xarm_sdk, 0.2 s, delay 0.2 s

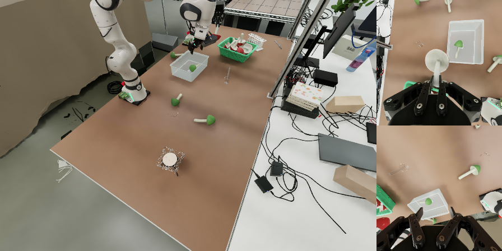R 384 -211 338, -29 22 -93, -47 -88 -6, 80. L 355 250 344, 15 -27 -95, -99 -3 -14, 19. Camera 851 -1144 874, -31 51 -80, 87 48 -2
right.set_servo_cartesian([383.8, -210.8, 338.4, -176.5, 20.8, -26.9])
right.set_gripper_position(776)
left.set_servo_cartesian([354.8, 250.1, 343.9, -171.4, -15.6, -90.6])
left.set_gripper_position(183)

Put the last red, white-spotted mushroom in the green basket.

right.set_servo_cartesian([410.4, -264.0, 331.6, -176.5, 11.4, -5.8])
right.set_gripper_position(772)
left.set_servo_cartesian([358.0, 327.3, 347.2, -174.8, -16.6, -87.4])
left.set_gripper_position(0)
